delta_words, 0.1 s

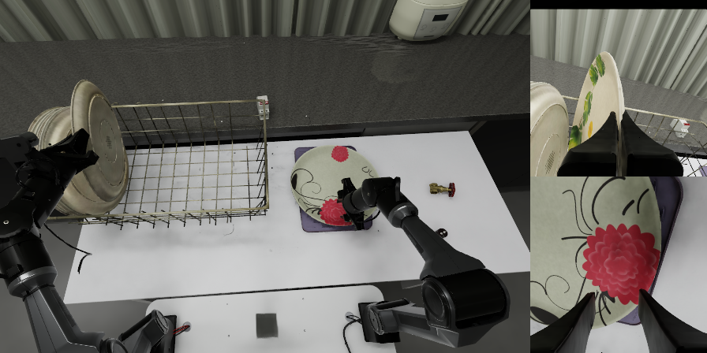R 230 774 302, -10 98 19, 18 20 -96, 39. L -382 463 339, 6 20 98, 97 -25 -1, 3. Camera 865, 0 88 47, 100 0 0

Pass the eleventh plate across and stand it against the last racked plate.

R right 20 down 29 near 18 tipnear 6 cw 1 tipright 4 open 1 L left 2 down 20 away 5 tipnear 2 cw 2 tipright 9 close 3
